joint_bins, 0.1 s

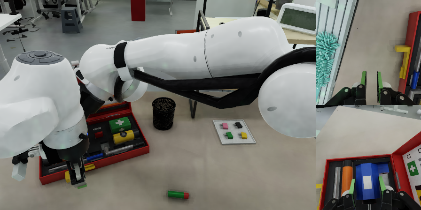R joints 38 45 18 -77 39 135 -86, 422 298 81, -26 66 -70, 93 37 1, 47. L joints -30 -36 -12 -165 -8 130 -144, 248 198 81, 0 0 -100, 93 36 0, 19. Camera -83 26 582, 79 -4 -61, -2 -100 3

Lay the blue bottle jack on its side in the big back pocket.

129 130 128 131 127 128 129 20 128 128 128 128 128 128 128 61
